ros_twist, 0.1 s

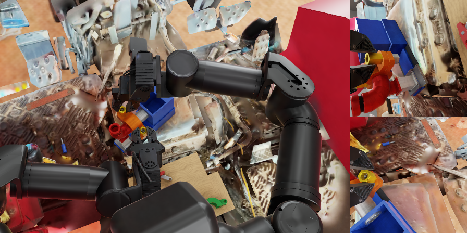R 509 -29 250, 20 29 -94, -29 -90 -34, 23. L 417 -59 229, 78 -15 -61, 26 96 10, 22. Camera 7 4 1167, 41 -16 -90, -38 -93 0

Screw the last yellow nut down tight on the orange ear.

right_twist: {linear: {x: 0.000, y: 0.000, z: 0.000}, angular: {x: 0.34, y: 0.44, z: -1.48}}
right_gripper: {position: 0.022}
left_twist: {linear: {x: 0.000, y: 0.000, z: 0.000}, angular: {x: 0.00, y: 0.00, z: 0.00}}
left_gripper: {position: 0.015}
